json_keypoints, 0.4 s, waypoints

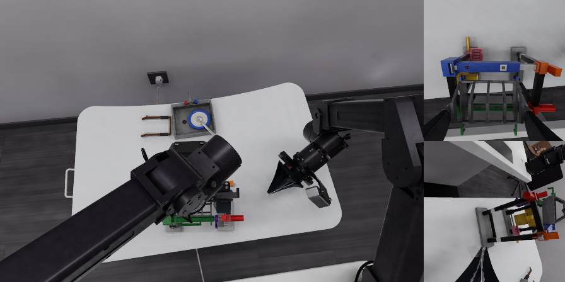R 248 -168 96, -44 79 -42, 26 56 78, 0. L 234 19 190, 13 -2 -99, -11 -99 0, 76. Camera 135 -7 743, 37 -5 -93, -13 -99 0
{"right": {"points": [301.2, -262.6, 147.0, 245.8, -173.2, 88.4, 251.0, -161.9, 104.1]}, "left": {"points": [218.4, 21.0, 308.6, 228.1, -28.4, 189.7, 239.0, 66.6, 189.5]}}

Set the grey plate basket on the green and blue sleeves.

{"right": {"points": [301.3, -262.7, 146.9, 245.7, -173.3, 88.4, 250.9, -162.1, 104.1]}, "left": {"points": [220.7, 21.0, 303.5, 233.5, -8.0, 184.6, 239.7, 46.9, 184.7]}}
